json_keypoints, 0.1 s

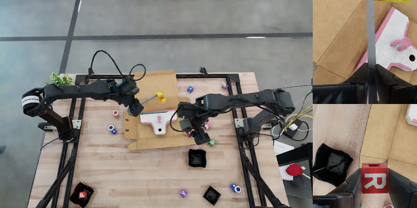R -30 -148 151, -20 20 -96, 94 31 -13, 26. L 123 100 142, 13 -52 -84, -80 -55 22, 9. Camera -305 10 1041, 43 0 -90, -1 -100 0
{"right": {"points": [-6.5, -171.6, 265.8, -51.6, -155.3, 153.5, -8.7, -141.0, 147.6]}, "left": {"points": [107.7, 162.9, 243.2, 111.5, 92.4, 145.2, 134.7, 108.3, 138.9]}}

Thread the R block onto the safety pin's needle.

{"right": {"points": [55.9, -144.2, 275.4, 12.8, -122.8, 164.2, 45.8, -116.0, 158.0]}, "left": {"points": [107.7, 162.9, 243.1, 115.1, 94.8, 144.1, 131.2, 105.9, 139.7]}}
